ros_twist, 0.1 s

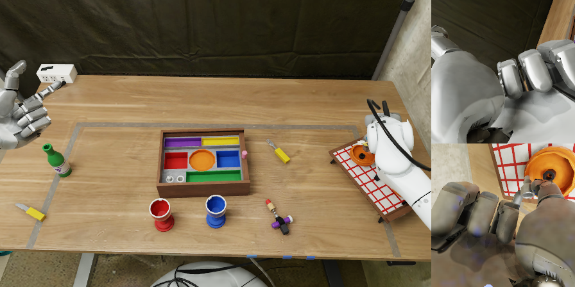R 590 -488 114, -13 -33 -94, -81 58 -9, 17, tips -60 -152 225, -58 -178 226, -31 -147 129, -10 -149 125, 9 -156 118. L 525 339 442, 53 -75 40, 45 -15 -88, 95, tips -64 112 217, -67 226 217, -20 150 122, 1 151 118, 20 157 110. Camera 26 -13 889, 59 0 -80, -1 -100 0

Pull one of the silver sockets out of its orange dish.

right_twist: {linear: {x: -0.002, y: -0.001, z: -0.037}, angular: {x: 0.00, y: 0.00, z: 0.00}}
right_gripper: {position: 0.000}
right_thumb: {thumb_x: 0.000, thumb_y: 0.000, thumb_z: 0.000}
right_index: {index_x: 0.000, index_y: 0.000, index_z: 0.000}
right_middle: {middle_x: 0.000, middle_y: 0.000, middle_z: 0.000}
right_ring: {ring_x: 0.000, ring_y: 0.000, ring_z: 0.000}
right_little: {little_x: 0.000, little_y: 0.000, little_z: 0.000}
left_twist: {linear: {x: 0.000, y: 0.000, z: 0.000}, angular: {x: 0.00, y: 0.00, z: 0.00}}
left_gripper: {position: 0.095}
left_thumb: {thumb_x: 0.000, thumb_y: 0.000, thumb_z: 0.000}
left_index: {index_x: 0.000, index_y: 0.000, index_z: 0.000}
left_middle: {middle_x: 0.000, middle_y: 0.000, middle_z: 0.000}
left_ring: {ring_x: 0.000, ring_y: 0.000, ring_z: 0.000}
left_little: {little_x: 0.000, little_y: 0.000, little_z: 0.000}
